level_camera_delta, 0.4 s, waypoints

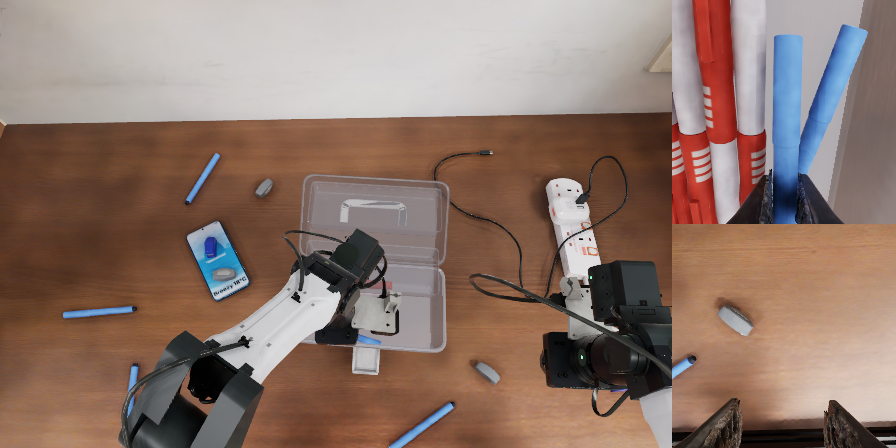R 303 701 131, 0 99 16, 100 0 -4, 39. L -6 835 225, 8 100 6, -4 6 -100, 10. Camera 878, -2 89 45, 100 2 0

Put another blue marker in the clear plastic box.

R500500501500499500501 L500500512516506478490
